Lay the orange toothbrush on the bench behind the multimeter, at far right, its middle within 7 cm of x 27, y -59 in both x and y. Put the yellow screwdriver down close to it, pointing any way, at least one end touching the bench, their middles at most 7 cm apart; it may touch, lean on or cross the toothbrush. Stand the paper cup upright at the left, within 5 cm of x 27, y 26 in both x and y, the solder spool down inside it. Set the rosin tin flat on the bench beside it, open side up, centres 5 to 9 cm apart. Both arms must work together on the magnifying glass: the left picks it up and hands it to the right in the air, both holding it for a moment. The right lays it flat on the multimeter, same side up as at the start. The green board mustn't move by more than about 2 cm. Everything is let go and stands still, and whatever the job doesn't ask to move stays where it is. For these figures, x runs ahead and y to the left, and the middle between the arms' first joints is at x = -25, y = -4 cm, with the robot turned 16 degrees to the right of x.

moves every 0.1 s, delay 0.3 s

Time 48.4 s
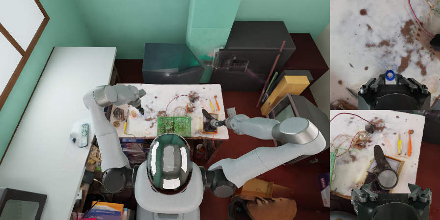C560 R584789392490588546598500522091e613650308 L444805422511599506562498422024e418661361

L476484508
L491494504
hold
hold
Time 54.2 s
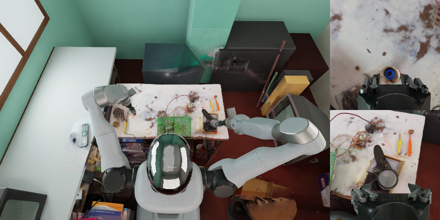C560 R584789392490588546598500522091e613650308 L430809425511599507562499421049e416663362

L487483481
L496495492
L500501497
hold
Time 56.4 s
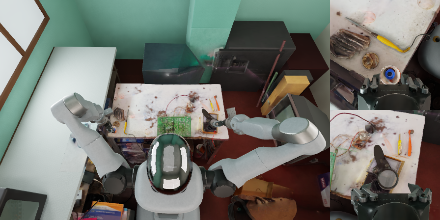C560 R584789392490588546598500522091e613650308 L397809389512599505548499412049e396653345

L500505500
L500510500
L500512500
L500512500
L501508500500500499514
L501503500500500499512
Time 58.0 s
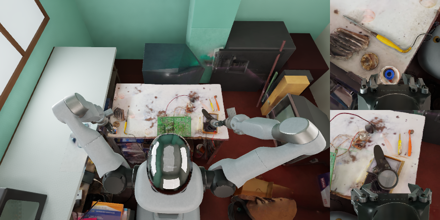C560 R584789392490588546598500522091e613650308 L397811390513599505548498412060e395655346

L500493499
L498501497
L499501499
hold
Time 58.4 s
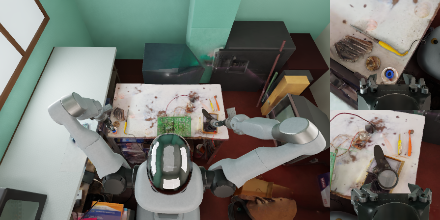C560 R584789392490588546598500522091e613650308 L398800391512599505548499412066e398648340

L499501499
hold
hold
hold
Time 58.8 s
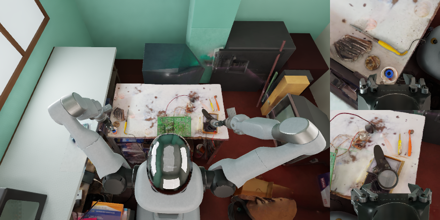C560 R584789392490588546598500522091e613650308 L398801391512599505548498412066e398648340

hold
hold
hold
hold
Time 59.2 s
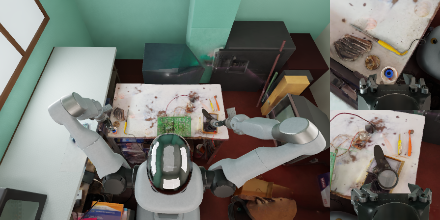C560 R584789392490588546598500522091e613650308 L398801390512599505548498412066e398648341

hold
hold
hold
hold
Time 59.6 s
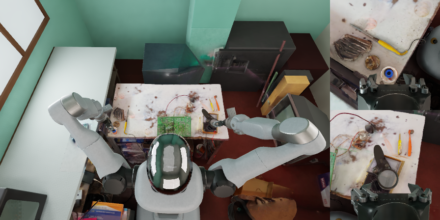C560 R584789392490588546598500522091e613650308 L398801390512599505548498412066e398648341

done
